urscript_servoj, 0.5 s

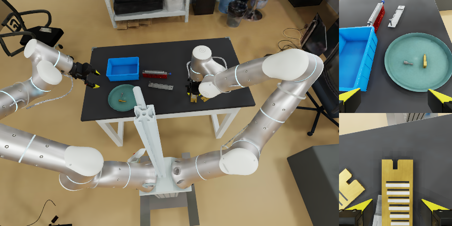R joints 40 -32 -31 133 -48 51 -115, 522 -244 25, 0 0 -100, 19 98 0, 63. L joints 15 -12 2 107 14 40 103, 597 383 162, 14 -51 -85, -99 -2 -15, 85. Camera -173 -29 1036, 48 -3 -88, -9 -100 -2
servoj([0.6927, -0.5561, -0.5435, 2.3225, -0.8411, 0.8883, -2.0047]) # right
rq_move(66) # right
servoj([0.2698, -0.2082, 0.0371, 1.8718, 0.2523, 0.7029, 1.7934]) # left
rq_move(0) # left

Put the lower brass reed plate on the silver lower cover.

servoj([0.6841, -0.5611, -0.5490, 2.3286, -0.8498, 0.9001, -2.0050]) # right
rq_move(255) # right
